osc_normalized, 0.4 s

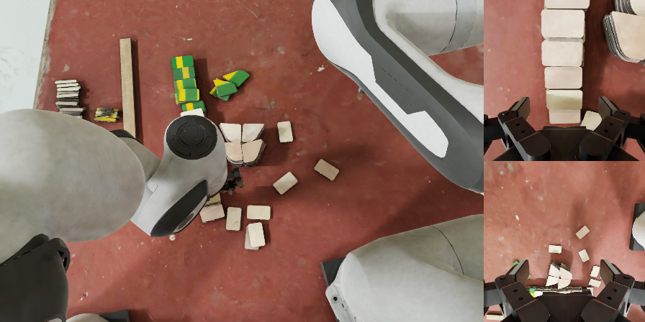R 324 -278 318, -3 1 -100, -100 0 3, 85. L 242 -4 44, 0 1 -100, 0 -100 -1, 84. Camera 6 -21 966, 30 -7 -95, -23 -97 0

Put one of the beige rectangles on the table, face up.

[0.001, -0.221, 0.055, 0.000, 0.000, 0.000, -1.00, -0.008, -0.023, 0.186, 0.002, 0.001, -0.447, -0.99]
